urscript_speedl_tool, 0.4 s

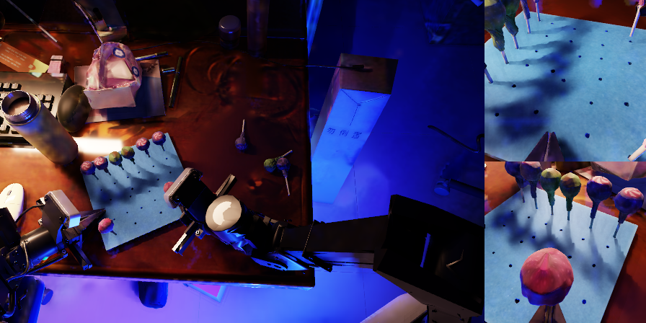R -121 712 245, -74 43 52, 58 0 82, 2. L -281 750 228, 69 38 61, 66 0 -75, 0. Camera 766, 0 91 41, 100 0 0

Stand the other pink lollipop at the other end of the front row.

speedl(in_tool([-0.022, 0.003, -0.003, 0.00, 0.00, 0.00]), a=5) # right
rq_move(255) # right
speedl(in_tool([0.000, 0.000, 0.000, 0.00, 0.00, 0.00]), a=5) # left
rq_move(255) # left
